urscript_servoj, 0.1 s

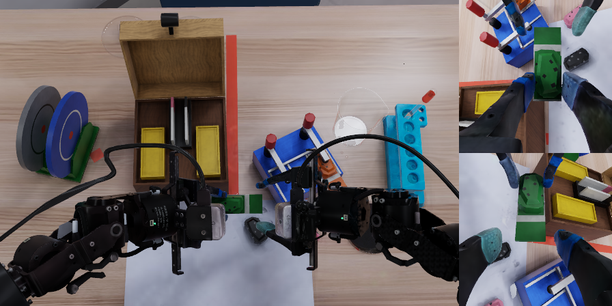R joints 28 48 -68 83 -4 23 21, 254 -37 117, 24 83 -50, 90 0 43, 50. L joints -21 -46 60 95 1 -26 2, 251 17 124, 29 -75 -60, -90 -1 -43, 24. Camera 29 10 901, 36 0 -93, -1 -100 0
servoj([0.4806, 0.8336, -1.1899, 1.4532, -0.0669, 0.3946, 0.3601]) # right
rq_move(120) # right
servoj([-0.3676, -0.7967, 1.0462, 1.6648, 0.0130, -0.4563, 0.0263]) # left
rq_move(191) # left

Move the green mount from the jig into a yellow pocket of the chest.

servoj([0.4650, 0.9009, -1.1796, 1.5033, -0.0386, 0.3888, 0.3727]) # right
rq_move(118) # right
rq_move(255) # left
